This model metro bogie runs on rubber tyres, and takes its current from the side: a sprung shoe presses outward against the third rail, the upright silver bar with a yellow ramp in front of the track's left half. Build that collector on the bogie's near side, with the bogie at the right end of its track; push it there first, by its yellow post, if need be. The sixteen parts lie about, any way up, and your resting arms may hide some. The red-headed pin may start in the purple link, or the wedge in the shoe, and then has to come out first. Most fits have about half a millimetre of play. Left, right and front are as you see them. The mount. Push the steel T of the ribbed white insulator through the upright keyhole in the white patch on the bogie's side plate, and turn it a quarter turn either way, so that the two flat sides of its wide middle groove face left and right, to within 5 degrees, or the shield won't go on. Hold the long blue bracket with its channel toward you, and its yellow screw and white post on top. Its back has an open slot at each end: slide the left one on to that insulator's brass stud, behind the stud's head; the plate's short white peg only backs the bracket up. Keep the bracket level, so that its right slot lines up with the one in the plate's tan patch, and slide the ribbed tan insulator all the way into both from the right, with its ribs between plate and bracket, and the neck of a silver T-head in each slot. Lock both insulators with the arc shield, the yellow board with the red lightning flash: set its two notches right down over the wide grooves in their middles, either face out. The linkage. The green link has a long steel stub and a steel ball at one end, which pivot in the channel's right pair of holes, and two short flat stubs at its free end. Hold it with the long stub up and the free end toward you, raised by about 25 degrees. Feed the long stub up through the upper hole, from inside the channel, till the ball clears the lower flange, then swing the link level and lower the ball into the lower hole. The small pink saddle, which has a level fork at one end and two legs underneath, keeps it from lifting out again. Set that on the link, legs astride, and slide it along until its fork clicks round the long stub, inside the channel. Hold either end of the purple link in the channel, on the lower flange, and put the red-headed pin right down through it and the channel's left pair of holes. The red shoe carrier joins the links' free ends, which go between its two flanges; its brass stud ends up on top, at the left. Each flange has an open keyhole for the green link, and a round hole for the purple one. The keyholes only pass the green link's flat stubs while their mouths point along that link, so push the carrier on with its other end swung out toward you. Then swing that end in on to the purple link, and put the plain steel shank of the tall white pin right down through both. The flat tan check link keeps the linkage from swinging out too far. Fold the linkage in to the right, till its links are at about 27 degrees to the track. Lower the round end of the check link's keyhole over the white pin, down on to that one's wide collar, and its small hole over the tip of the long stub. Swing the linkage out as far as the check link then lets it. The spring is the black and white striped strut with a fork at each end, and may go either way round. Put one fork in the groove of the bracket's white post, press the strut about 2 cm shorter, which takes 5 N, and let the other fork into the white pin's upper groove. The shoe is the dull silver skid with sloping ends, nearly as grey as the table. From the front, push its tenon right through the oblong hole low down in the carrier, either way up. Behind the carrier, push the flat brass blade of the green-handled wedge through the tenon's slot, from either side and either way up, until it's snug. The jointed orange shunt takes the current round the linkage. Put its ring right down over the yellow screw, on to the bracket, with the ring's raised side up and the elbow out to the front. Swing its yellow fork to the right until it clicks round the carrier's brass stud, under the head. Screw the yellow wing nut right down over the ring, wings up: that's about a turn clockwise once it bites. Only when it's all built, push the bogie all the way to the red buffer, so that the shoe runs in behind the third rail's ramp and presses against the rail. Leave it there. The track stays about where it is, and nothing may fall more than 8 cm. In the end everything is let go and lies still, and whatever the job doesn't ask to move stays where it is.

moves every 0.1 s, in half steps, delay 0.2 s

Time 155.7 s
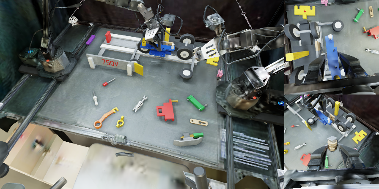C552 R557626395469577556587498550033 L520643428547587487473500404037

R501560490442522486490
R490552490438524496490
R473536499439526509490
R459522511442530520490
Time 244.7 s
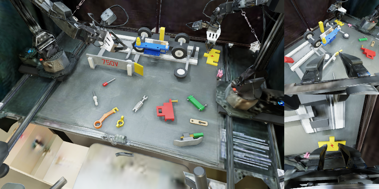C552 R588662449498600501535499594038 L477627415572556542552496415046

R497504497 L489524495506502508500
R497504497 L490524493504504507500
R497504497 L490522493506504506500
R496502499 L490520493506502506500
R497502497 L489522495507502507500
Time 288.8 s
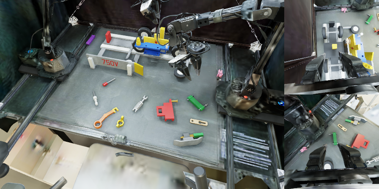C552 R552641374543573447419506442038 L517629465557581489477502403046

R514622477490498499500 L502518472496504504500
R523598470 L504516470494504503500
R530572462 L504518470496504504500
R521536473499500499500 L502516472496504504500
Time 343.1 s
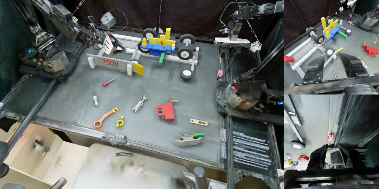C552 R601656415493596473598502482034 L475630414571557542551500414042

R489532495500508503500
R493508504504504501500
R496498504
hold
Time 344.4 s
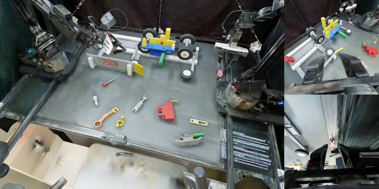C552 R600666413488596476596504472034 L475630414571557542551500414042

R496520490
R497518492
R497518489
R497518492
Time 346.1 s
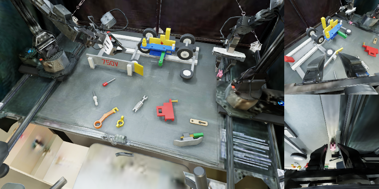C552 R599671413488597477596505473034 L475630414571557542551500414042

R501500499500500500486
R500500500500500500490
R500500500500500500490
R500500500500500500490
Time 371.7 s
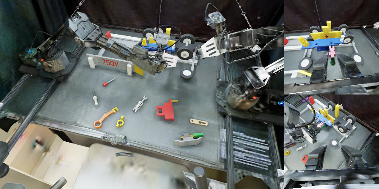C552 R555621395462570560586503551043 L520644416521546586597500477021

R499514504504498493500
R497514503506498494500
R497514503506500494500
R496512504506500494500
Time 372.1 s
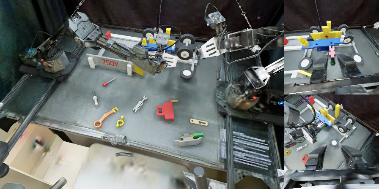C552 R555621395462570560586503552043 L520644416521546586597500477021

R499514504504498493500
R497514503504498493500
R499514504504500493500
R499514504504500493500
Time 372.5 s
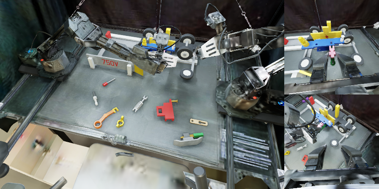C552 R555621395462571560586503552043 L520644416521546586597500477021

R499514504504500493500
R499514504504500493500
R499514504506500494500 L499496501
R499514504504500493500 L500500500
R499514504504498493500 L499502499
R499512504506498494500 L500502500
R497512506506500494500 L500504497
R499514504506500494500 L500504500
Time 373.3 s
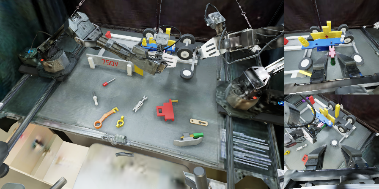C552 R555621395462571559585503552043 L520644416521546586597500477021

R499514504504500493500 L500506500
R499512504504500493500 L500504500
R499514504504500493500 L500506500
R497514503506498494500 L500506500
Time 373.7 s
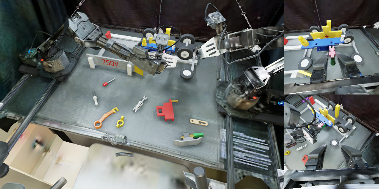C552 R555621395462570560586503552043 L520644416521546586597500477021

R497514503506498494500 L500508500
R499514504504498493500 L499508499
R499514504504500493500 L499506499
R496512504506500494500 L500506500
R497514503504500493500 L501504499
R499514504504500493500 L500504497
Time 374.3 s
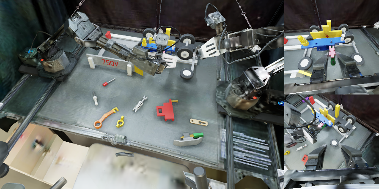C552 R555621395462571560586503552043 L520645416521546586597500477021

R497512503506498494500 L500506500
R497514503506498494500 L499504501
R499514504503500494500
R499514504504500493500 L500506500
R499514504504500493500
R499512504506498494500
R497512506506498494500
R499512504506500494500 L501504499
R499512504506500494500
R499514504504500493500
R496512504504498493500
R497514503503498494500
R496512504506498494500
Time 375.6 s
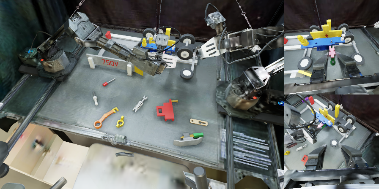C552 R555621395462571560586503552043 L520645416521546586597500476021

R497512506506500494500
R499512504506500494500
R499514504506500494500
R499514504504500493500 L501500499
R499514504504498493500 L503502500
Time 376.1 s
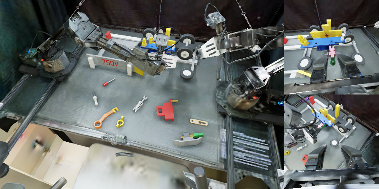C552 R555621395462570560586503552043 L520646416521546586597500476021

R499514504504498493500 L501504501
R499514504506500494500 L501506499
R499514504506500494500 L500504500
R499514504504500493500 L500506500
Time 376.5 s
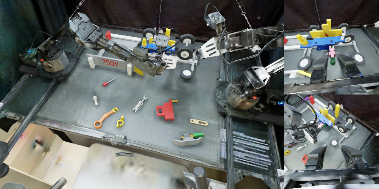C552 R555621395462571560585503552043 L520646416521546586597500476021

R497512503503498494500 L499504501
R499514504504498493500 L497504500
R499512504506500494500
R497512506506500494500
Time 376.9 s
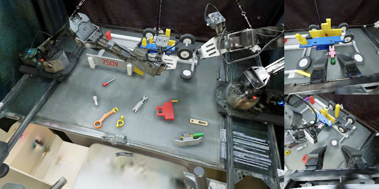C552 R555621395461571559585503552043 L520647416521546586597499476021

R499512504506500494500 L497504500
R499514504506500494500 L497504503
R499514504506500494500
R497514503504498493500
R497512503503498494500
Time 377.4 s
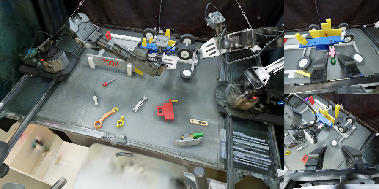C552 R555621395462570560586503551043 L520647416521546586597499476021

R499514504504500493500
R497514503506498494500
R499512504506500494500
R499514504506500494500
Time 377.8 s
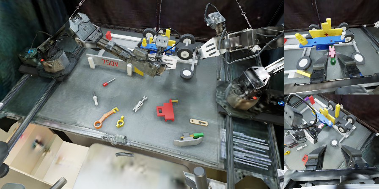C552 R555621395462571559585503552043 L520647416521546586597500476021

R499514504504498493500
R497514503504498493500
R497514503504498493500
R499514504506500494500
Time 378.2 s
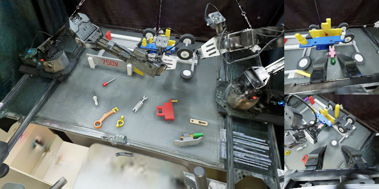C552 R555621395462571560586503552043 L520647416521546586597500476021

R499514504506500494500
R497514506506500494500 L503496517499496501490
R499514504504498493500 L508490530499492499490
R497514503504498493500 L508490527499492499490
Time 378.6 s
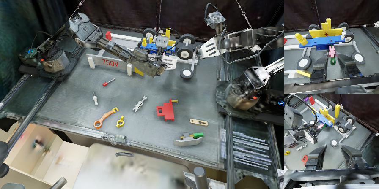C552 R555621395462570560586503552043 L520647416521546586597500476021

R499514504504500493500 L509490534499492499490
R497514503504500493500 L506492534501494499490
R499514504504500493500 L506492534501494499490
R499514504506500494500 L508494538501494499490
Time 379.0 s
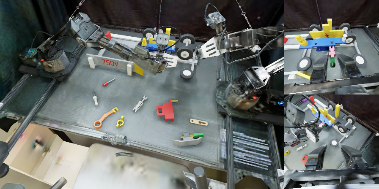C552 R555621395462571560585503552043 L520647418518548586598500479021

R499512504506500494500 L508492544501494499490
R499514504504500493500 L511492546503494497490
R497514503503498494500 L510492545503494497490
R497512503504498496500 L507492542503494500490
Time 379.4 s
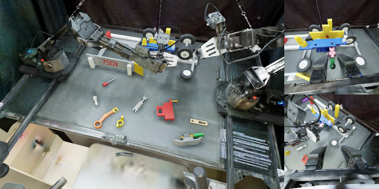C552 R555621395462570560586503551043 L521647420518548586598500479021

R499512504506500494500 L501496534504494501490
R499514504506498494500 L499498527
R496512504506498494500 L498502517503496503490
R499514504504500493500 L498500517
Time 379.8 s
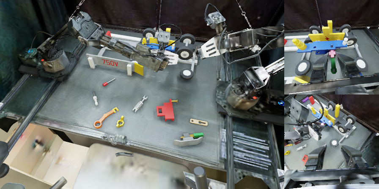C552 R555621395462570560586503552043 L521647422518547586598500480021

R499514504504500493500 L498502517
R499514504504498493500 L499502518
R497514503504498493500 L498500520
R497512503506500494500 L499500516
R497512506506500494500 L498500517
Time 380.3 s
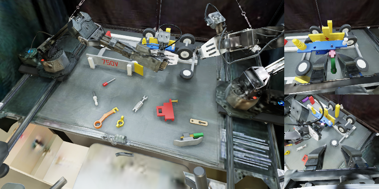C552 R555621395461571559585503552043 L521647422518547586598501479021

R499514504504500493500 L498502517
R496512504506498494500 L499500518
R497514506506500494500 L499500518
R497514503504498493500 L499500518
R499514504504500493500 L498500517
R499514504504500493500 L499500516
R499514504504500493500 L499500518
R499516504504498493500 L499500516
R497514503506498494500 L499500516
R499514504506500494500 L503498503501492499490
R499514504504500493500 L505492491500490497490
R499514504504500493500 L504494493500492497490
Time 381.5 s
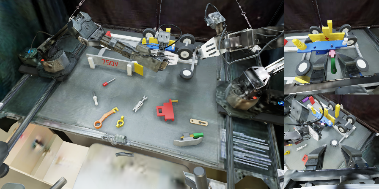C552 R555621395461570560586503552043 L521647422517547587598501481021

R499514504504498493500 L504494484499492499490
R497514503504498493500 L504496476499490499490
R499514504504500493500 L504496479499492499490
R497512506506500494500 L504492484499492499490
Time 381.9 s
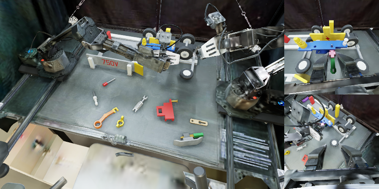C552 R555621395461571559585503552043 L521647422510547588599501488021

R499512504506500494500 L505494486499488499490
R499514504506500494500 L505494491499484499490
R497514506506500494500 L503494497498490496490
R497514503504498493500 L503494497500496494490
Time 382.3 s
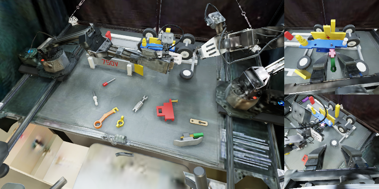C552 R555621395462570560586503552043 L522647420503547588600502495021

R497514503504498493500 L501494499
R497514503504498493500 L501492499
R497512503504500493500 L501494499
R497514503506500494500 L501494499
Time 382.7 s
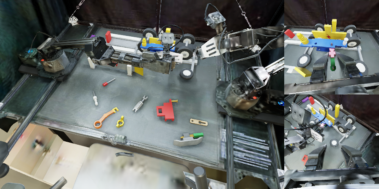C552 R555621395462571560586503552043 L522647420502548588600501497021

R497514503506500494500 L501492499
R496512504504498496500 L501494499
R496514504504498493500 L503494500
R499514504504498493500 L501494499
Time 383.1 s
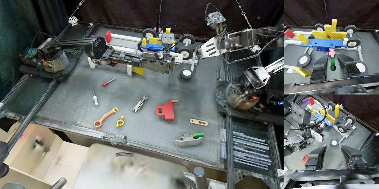C552 R555621395462570560586503551043 L522647420502548588600501497021

R499514504504500493500 L501492499
R499514504504500493500 L501492499
R499514504504500493500 L501494499
R499514504506500494500 L501494499
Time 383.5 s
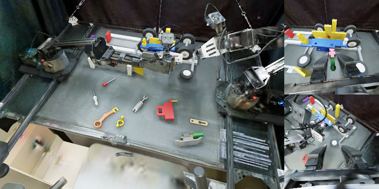C552 R555621395461571559585503552043 L522647420502548588600500497021

R499514504506500494500 L501494499
R497512506506500494500 L503494500
R499512504504500493500 L501494499
R499514504504498493500 L501494499
R499514504504498493500 L501494499
R499514504504500493500 L501496499
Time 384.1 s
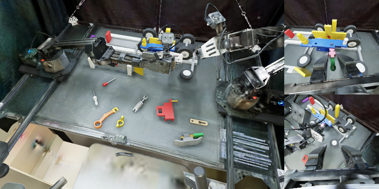C552 R555621395461571559585503552043 L522647420502547588600500497021

R499514504506500494500 L501494499
R499514504506500494500 L501496499
R499514504504500493500 L501494499
R499514504504500493500 L501494499
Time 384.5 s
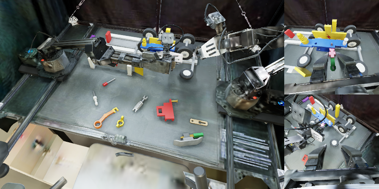C552 R555621395461570560586503552043 L522647420502547588600500497021

R499514504503500494500 L501496499
R499514504504500493500 L501494499
R499514504506500494500 L501496499
R497512506506498494500 L501496499
R497512506506498494500
R499514504504500493500 L501496499
R500514506504500493500 L501496499
R499514504504500493500 L501496499
R499514504506500494500 L501496499
R500512506506500494500 L501496499
R497512506506500494500 L501496499
R497512506506498494500 L501496501
R499514504504500493500
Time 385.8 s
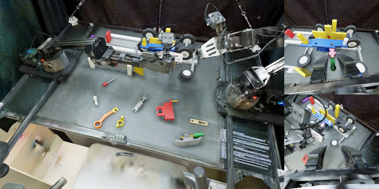C552 R555621395461570560586503552043 L522646420502547588600500497021

R499514504504500493500 L503496500
R499514504504498493500 L501496499500502500528
R499514504504498493500 L501498501500500500528
R499514504504500493500 L501498499499500499520
R499514504506500494500
R499512504506500494500
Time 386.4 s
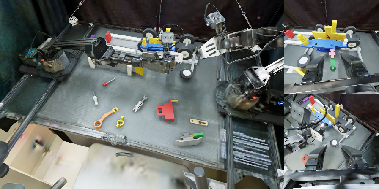C552 R555621395461571559585503552043 L522646420503547588600500497047

R500512506506500494500
R499514504504500493500
R499514504504500493500 L501496487
R497514503504498493500 L501490479
R497512503506498494500 L495488473500504500500
R497514503504500493500 L497490475
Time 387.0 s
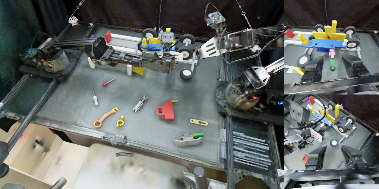C552 R555621395462571560586503552043 L522645420503547588600499497048

R499514504504500493500 L498492482
R497514503504498493500 L500494489
R497512503506498494500 L501494496
R497512503506500494500 L501494496
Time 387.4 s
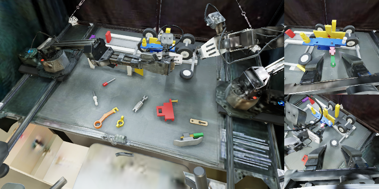C552 R555621395462571560586503552043 L521645417504547588600499496048

R499514504506500494500 L501494496
R497514503504498493500 L501496496
R497514503503498494500 L500494497
R499514504504498493500 L500494500
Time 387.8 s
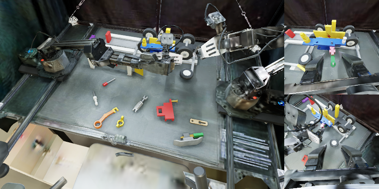C552 R555621395462570560586503551043 L521645417504547588600500495048

R499512504506500494500 L501494501
R500512506506500494500 L501496499
R499512504506500494500 L501496501
R499514504504500493500 L499496501
R499514504504500493500 L499496501
R497514503503498494500 L501496501
R497514503506498494500 L501496501
R496512504506500494500
R499512504506500494500 L501496501
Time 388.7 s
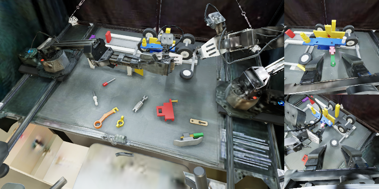C552 R555621395461571559585503552043 L521645417504547588600500495048

R499514504504500493500 L499496501
R499514504504498493500
R497514503504498493500 L501496501
R497512503504500496500
R499512504506500494500
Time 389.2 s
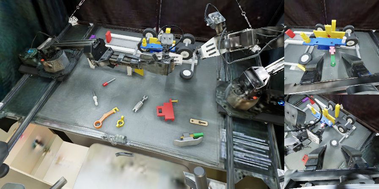C552 R555621395462571560585503552043 L521645417504547588600500495048

R499514504506500494500 L499496501
R499514504504498493500 L499496501
R499514504504498493500
R499514504503500494500
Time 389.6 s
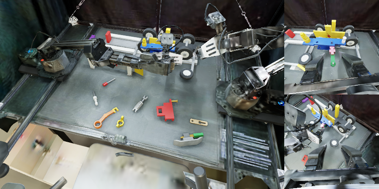C552 R555621395462570560586503551043 L521645417504547588600500495048

R499514504506500494500
R496512504504500496500 L501496501
R499512504506500494500 L501496501
R499514504504500493500
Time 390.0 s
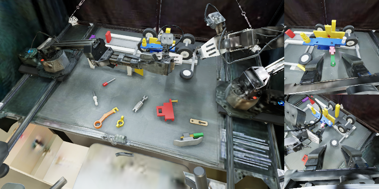C552 R555621395462571560586503552043 L521644417504547588600499495048

R499514504504498493500
R499514504504498493500
R499514504506500494500
R499512504504500496500
R499514504506500494500
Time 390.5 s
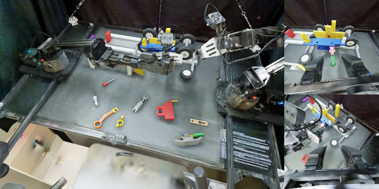C552 R555621395462571559585503552043 L521644417504547588600499495048

R499514504504500493500
R499514504504500493500
R499514504504500493500
R497514503504498493500
R499512504506498494500
R499514504506500494500
R499514504506500494500 L507478496501508499500
R499514504504498493500 L514458491503516500500
R499514504504498493500 L518436484506526500500
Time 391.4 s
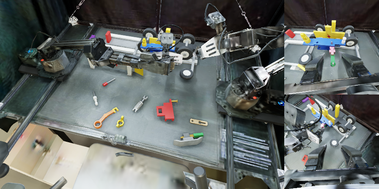C552 R555621395462570560586503551043 L522643417505547588600499495048

R499514504504500493500 L508448483506526500500
R499514504504500493500 L506432473506536500500
R499512504506500494500 L490432476506544503500
R499514504506500494500 L475432477504550504500
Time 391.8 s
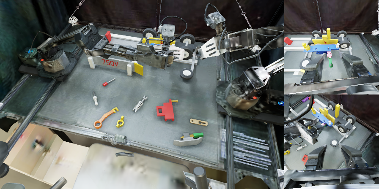C552 R555621395462571559585503552043 L524631415520544587598498479048

R499514504506500494500 L449450481502552504500
R497514503504498493500 L430470486500550508500
R478516509500512489488 L405498492497550511500
R455518515495524482488 L388520496496550513500
